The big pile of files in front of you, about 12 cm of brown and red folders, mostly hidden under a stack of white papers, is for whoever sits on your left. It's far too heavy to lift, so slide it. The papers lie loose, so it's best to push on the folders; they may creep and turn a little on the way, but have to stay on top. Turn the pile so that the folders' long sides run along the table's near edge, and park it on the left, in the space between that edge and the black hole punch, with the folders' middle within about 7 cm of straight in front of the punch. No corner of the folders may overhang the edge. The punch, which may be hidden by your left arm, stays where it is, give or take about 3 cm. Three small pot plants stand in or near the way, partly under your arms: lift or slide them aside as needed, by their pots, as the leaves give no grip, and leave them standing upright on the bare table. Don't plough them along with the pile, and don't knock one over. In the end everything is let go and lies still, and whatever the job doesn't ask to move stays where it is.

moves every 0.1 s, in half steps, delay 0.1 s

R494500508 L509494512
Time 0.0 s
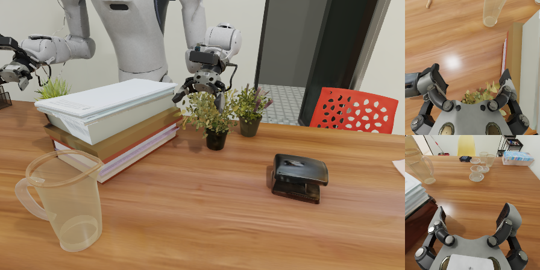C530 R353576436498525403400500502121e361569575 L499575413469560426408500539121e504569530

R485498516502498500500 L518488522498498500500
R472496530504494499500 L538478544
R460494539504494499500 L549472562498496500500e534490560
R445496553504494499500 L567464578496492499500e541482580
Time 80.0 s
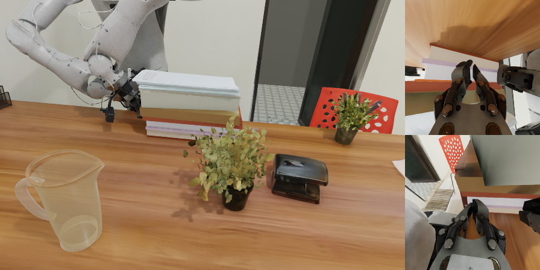C530 R463613507597523495495500400000e337551511 L456613481555582516463507593000e469498463

R518494491 L529500491
R516494492500502500500 L529500491
R517492494 L527500491
R517492494 L527500491e502490500
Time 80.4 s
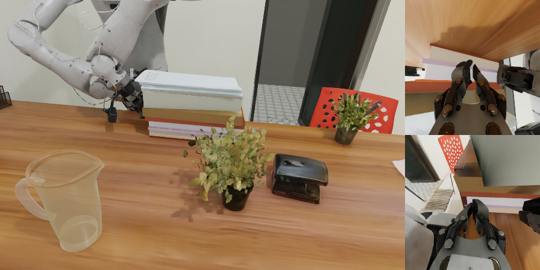C530 R465613507597523495495501400000e339551510 L458613481555582516463507593000e470497463

R519492493 L529500491e502490500
R519492493 L529498491
R519492493 L529498491
R519492493 L529498491
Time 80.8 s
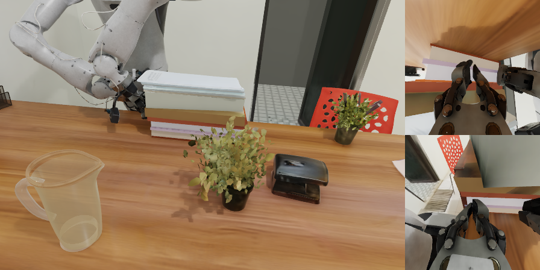C530 R468613506597523495495501400000e341552510 L460613480555582516463507593000e471496463

R519492493 L529500491499502496500
R517492494 L527500491
R517492494 L527500491
R519492493 L529500491
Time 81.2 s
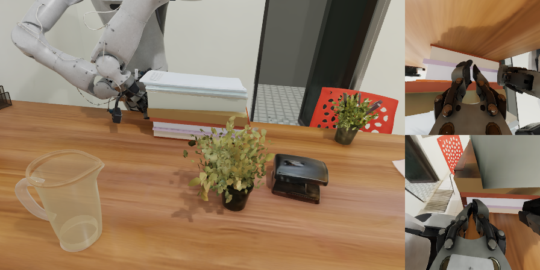C530 R469613506597523495495501400000e342553509 L462613480555582515464507593000e472496463

R519492493 L529500491
R519492493 L529498491
R517492494 L527498493
R517492494 L529500493
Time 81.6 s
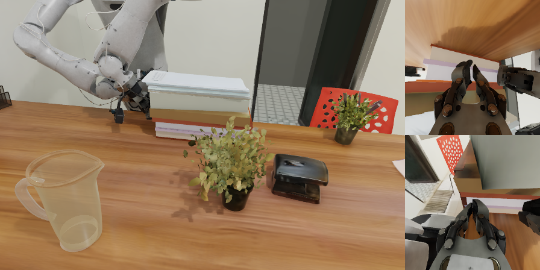C530 R472612505597523495495501400000e344553509 L464613479555582515464507593000e473495462

R517492494 L529500493
R519492493 L529500493
R519492493 L529498491
R519494493 L529498491
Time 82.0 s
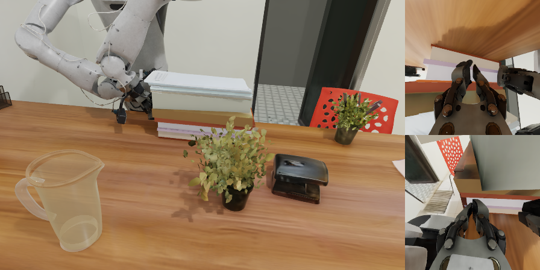C530 R474612505597523495495501400000e346554509 L466613479555582515464507593000e474494462

R517494494500502500500 L529498491
R517492494 L529500493
R517492494 L529500493
R519492495 L529500493
